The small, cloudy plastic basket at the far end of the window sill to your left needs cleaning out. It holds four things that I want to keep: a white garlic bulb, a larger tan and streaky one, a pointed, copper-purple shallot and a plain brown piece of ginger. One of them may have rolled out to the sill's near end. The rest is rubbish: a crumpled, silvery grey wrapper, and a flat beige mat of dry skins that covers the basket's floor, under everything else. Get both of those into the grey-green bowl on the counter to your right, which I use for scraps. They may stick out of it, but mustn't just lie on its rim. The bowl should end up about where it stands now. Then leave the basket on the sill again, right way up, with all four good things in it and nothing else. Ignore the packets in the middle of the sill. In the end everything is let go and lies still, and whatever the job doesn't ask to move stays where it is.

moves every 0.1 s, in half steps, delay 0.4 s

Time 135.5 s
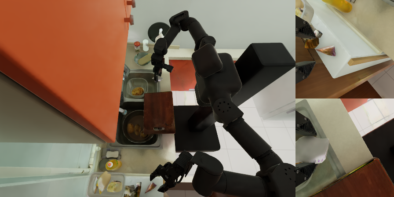C562 R524757432509600501453505412056e570664495 L512704232460585464567500425050e618645241

R467500569500494500490
R465500569500494502490
R463500568500492502490
R460500564500492500490
R456500563500492500490
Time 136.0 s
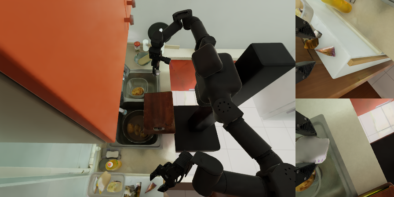C562 R519757450509600501461504408056e574662496 L512704232460585465566500425050e618645241

R456500561500492500490
R456498561500494500490
R454498561500494502490
R454500561502492502490
R456500561500492500490e441490470
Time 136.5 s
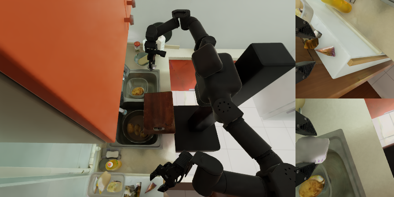C562 R509757468509600501468504405056e568662494 L512704232460585465566500425050e618645241

R456498559500492500490e434490463
R456496563502494500490
R458500558500492498490
R457504556500492498490
R457504550500492500490
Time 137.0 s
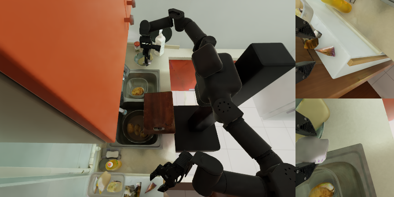C562 R498757484507600501476503403055e555661487 L512704232460585465566500425050e618645241

R465520541
R474536542e437530424
R488550532e447548425
R500554532507498495490
R505546520505498495490
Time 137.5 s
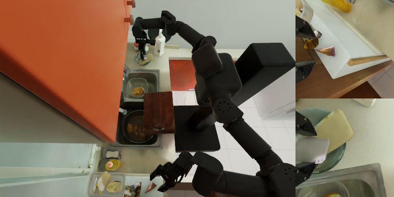C562 R487758497506600500482501402055e539663473 L512704232460585465566500425050e618645241

R507538509505500495490
R505520505
R505512507
R503504504500500498519
R502502502500500498519
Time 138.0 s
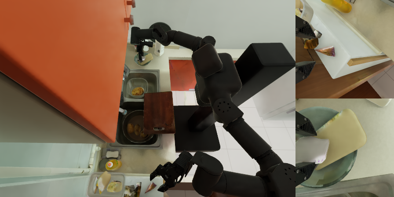C562 R484769501507600501483502402055e530674459 L512704232460585465566500425050e618645241

R500500502500500498516
R500500502500500498507
hold
hold
hold
